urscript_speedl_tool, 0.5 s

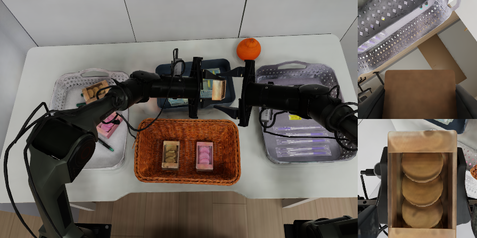R 76 641 356, -81 44 38, -9 55 -83, 77. L 72 679 383, 90 41 17, 10 -56 82, 51. Camera 864, -5 92 40, 100 6 0

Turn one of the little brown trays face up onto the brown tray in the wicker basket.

speedl(in_tool([0.000, 0.000, 0.001, 0.00, 0.00, 0.00]), a=5) # right
rq_move(145) # right
speedl(in_tool([0.000, 0.000, 0.000, 0.00, 0.00, 0.00]), a=5) # left
rq_move(154) # left
